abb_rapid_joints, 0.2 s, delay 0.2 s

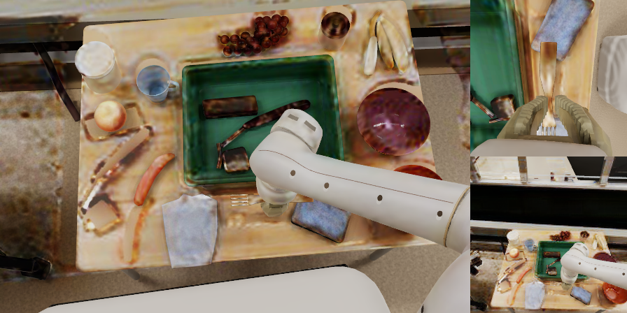R joints -34 43 70 102 -41 65 -34, 411 -126 102, 1 0 -100, -100 9 -1, 17. Camera 134 -12 1250, 31 -4 -95, -13 -99 0
MoveAbsJ [-33.6,42.6,70.2,101.8,-41.1,65.2,-33.6], vmax, fine, tool0;
g_MoveTo 16.8;

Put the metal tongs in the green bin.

MoveAbsJ [-32.0,44.2,67.7,97.0,-40.7,67.1,-36.5], vmax, fine, tool0;
g_MoveTo 0.0;
